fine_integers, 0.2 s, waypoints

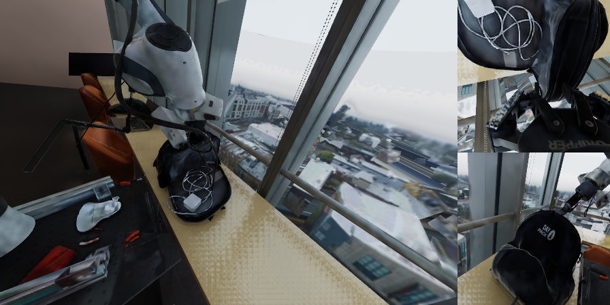R 551 -4 290, 46 40 -79, -20 92 35, 48. Camera 315 -433 522, 60 63 -49, 78 -58 21
55146,-411,28990,-1377,25662,5416,4795

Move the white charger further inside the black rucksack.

52110,-2872,29335,-5478,26105,4143,6072
